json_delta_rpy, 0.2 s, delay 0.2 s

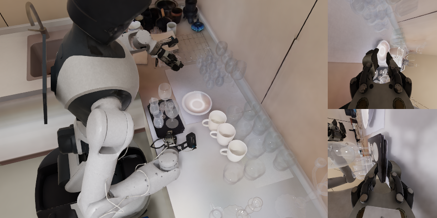R 249 -89 23, 29 84 -45, 4 -48 -88, 26. L 396 236 144, 73 -47 -50, 22 -54 82, 19. Camera 54 -662 1083, 16 56 -81, 96 -27 0

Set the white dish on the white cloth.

{"right": {"position": {"x": 0.5, "y": -16.3, "z": 12.7}, "grip": 0.20}, "left": {"grip": 0.17}}
